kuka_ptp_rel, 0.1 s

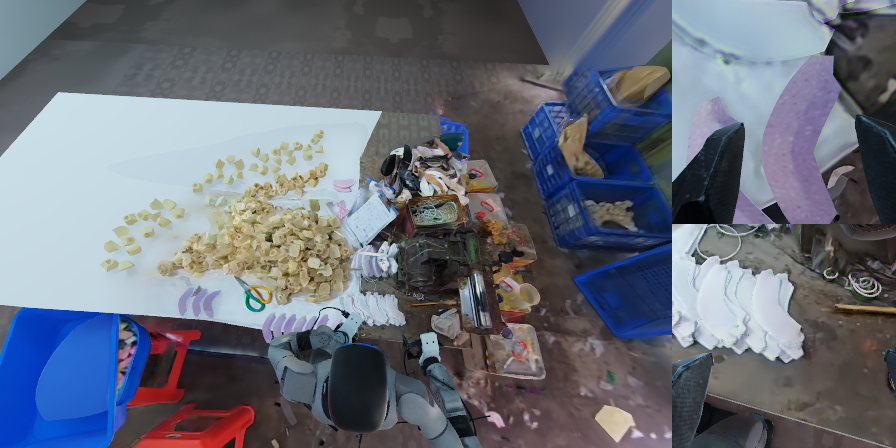R joints 58 -48 -19 -52 47 20 3, 157 -218 143, 77 19 -61, 24 -97 0, 82. L joints -28 34 -60 -31 -93 48 73, 166 7 36, 38 -26 -89, -55 -83 1, 49. Camera 56 53 1109, 46 3 -89, 8 -100 0

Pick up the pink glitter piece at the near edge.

L: PTP_REL {A1 -0.75, A2 0.55, A3 -0.66, A4 0.17, A5 0.72, A6 1.24, A7 -2.26}
L: GRIP(48.6)
